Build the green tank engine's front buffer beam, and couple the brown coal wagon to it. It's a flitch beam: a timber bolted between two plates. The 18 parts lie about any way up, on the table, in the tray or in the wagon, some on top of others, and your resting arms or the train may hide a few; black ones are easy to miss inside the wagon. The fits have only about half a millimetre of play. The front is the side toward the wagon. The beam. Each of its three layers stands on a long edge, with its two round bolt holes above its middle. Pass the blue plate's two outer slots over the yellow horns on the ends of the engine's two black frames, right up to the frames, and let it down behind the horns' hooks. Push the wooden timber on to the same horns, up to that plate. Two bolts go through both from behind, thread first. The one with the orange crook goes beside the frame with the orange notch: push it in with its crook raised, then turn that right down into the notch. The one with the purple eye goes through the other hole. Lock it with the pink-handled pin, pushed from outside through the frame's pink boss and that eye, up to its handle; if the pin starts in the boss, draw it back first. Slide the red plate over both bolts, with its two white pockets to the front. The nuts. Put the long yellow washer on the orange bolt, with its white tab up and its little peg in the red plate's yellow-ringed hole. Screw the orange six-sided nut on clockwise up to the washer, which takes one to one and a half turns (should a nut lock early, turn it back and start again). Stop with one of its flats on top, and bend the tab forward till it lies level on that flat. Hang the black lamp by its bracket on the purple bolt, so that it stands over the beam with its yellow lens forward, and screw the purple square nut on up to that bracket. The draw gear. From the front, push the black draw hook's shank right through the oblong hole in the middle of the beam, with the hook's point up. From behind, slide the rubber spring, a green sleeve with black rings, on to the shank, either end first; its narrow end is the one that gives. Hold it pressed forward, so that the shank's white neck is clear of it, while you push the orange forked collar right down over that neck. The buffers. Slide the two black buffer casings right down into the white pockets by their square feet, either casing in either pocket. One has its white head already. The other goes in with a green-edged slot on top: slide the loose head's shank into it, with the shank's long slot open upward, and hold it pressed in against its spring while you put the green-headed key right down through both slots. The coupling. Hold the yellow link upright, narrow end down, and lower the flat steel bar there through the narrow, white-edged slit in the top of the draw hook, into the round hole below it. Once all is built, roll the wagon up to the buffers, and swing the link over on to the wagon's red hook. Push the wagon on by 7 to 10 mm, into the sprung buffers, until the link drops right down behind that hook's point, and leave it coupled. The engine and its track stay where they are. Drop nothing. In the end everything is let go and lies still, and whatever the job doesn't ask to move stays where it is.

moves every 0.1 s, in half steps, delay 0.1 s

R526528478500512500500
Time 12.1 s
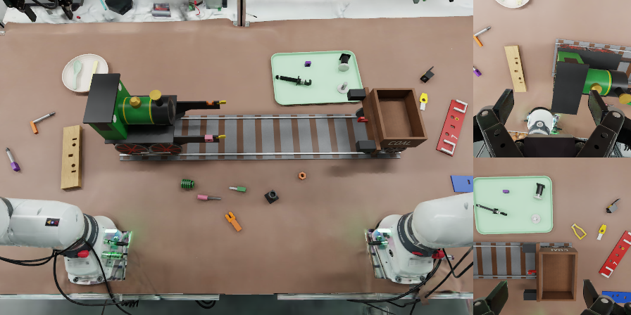C569 R629638413502600498600498506086e636592297 L382642402497600496599503511086e374590287

R552556456502524500500
R579582435502536500500
R595594415504542500500
R599596399506544500500
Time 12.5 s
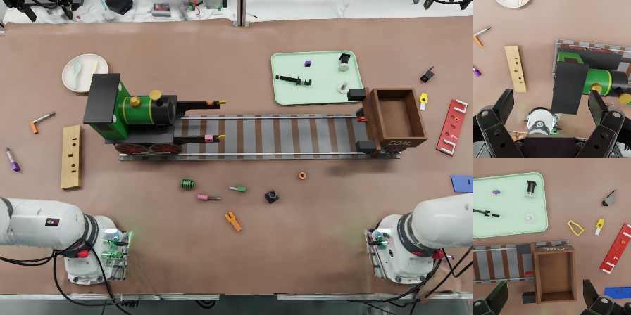C569 R636645410502600497600498496086e637591294 L382642402497600496599503511086e374590287

R595594393506544500500
R591594393506544500500
R589594395508544498500
R589596401508544498500
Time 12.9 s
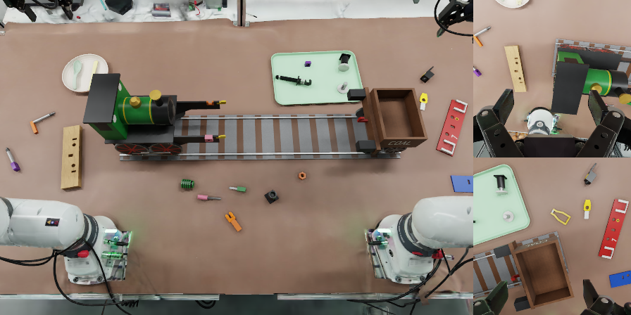C569 R651660398500600497597499474086e638590282 L382642402497600496599503511086e374590287

R591596403508544496500
R591594403506544496500
R593592405506544496500
R591590407506544496500
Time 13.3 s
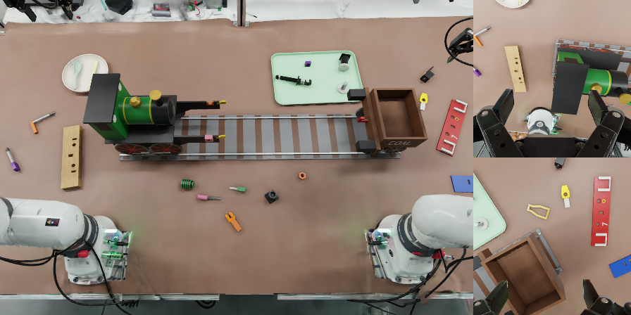C569 R665675386500600498589499454086e638590272 L382642402497600496599503511086e374590287

R591590409506544496500
R589590409506544498500
R589588409506544498500
R589588411506544496500
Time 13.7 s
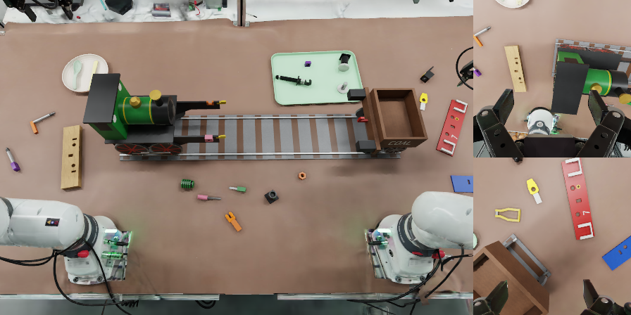C569 R678689375499600498578499438086e638590268 L382642402497600496599503511086e374590287

R589586411506544496500
R587586413506544496500
R587588415506544496500
R591590419504544496500
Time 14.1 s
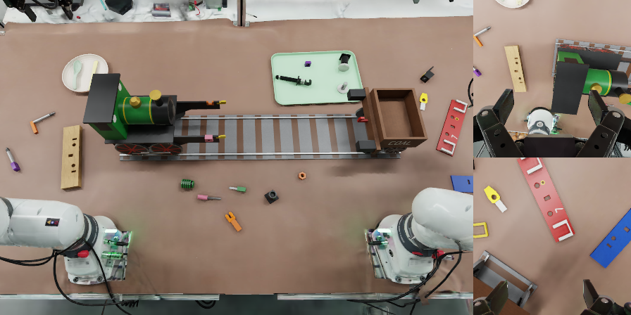C569 R693705361499600500561501421086e638590267 L382642402497600496599503511086e374590287

R593594421502544498500
R595598423500544498500
R599600423498544498500
R599602425498544498500
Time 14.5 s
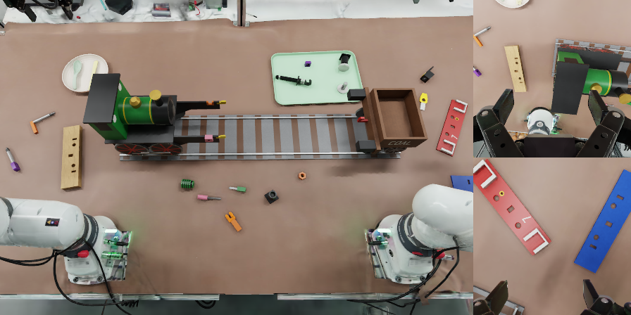C569 R706718349499600503542503409086e641590271 L382642402497600496599503511086e374590287

R599602425498546500500
R597602427500546500500
R595600429500544500500
R591594437500538500500
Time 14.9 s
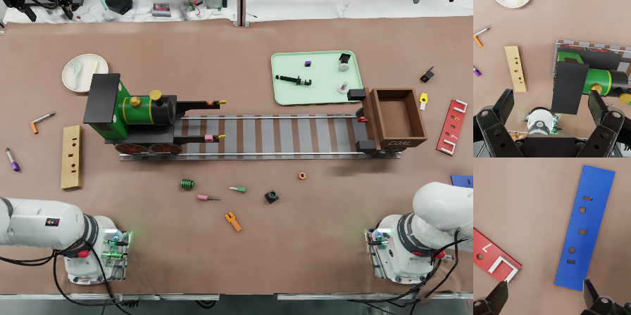C569 R718731339499600503523503403086e648590281 L382642402497600496599503511086e374590287

R587588443498532500500
R580580453498526500500
R572576461498522500500
R554574474498514500500
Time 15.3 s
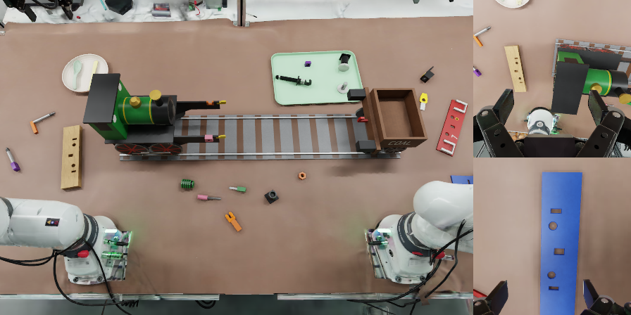C569 R730746328499600503502503400086e659594295 L382642402497600496599503511086e374590287

R536574488498506500500
R522554500
R516532506
R514512506
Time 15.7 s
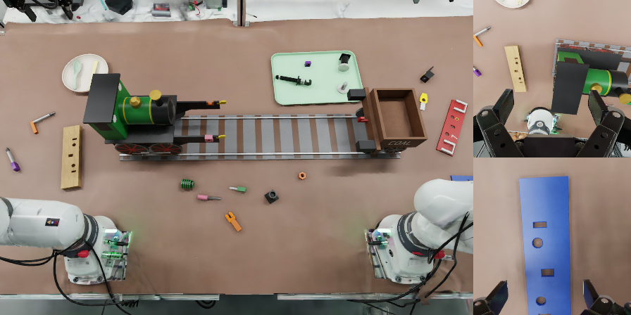C569 R734756325498600501497501400086e666599305 L382642402497600496599503511086e374590287

R514498506
R512494506
R510494504
R508494504
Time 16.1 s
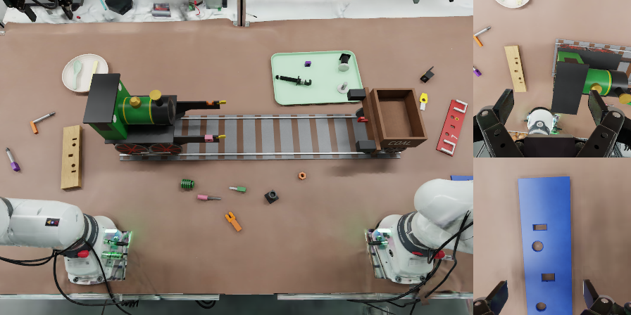C569 R735757326498600501497501400086e667600307 L382642402497600496599503511086e374590287

R508496504
R508496504
R508496504
R508496504
R508496504
R508496504
R504496502
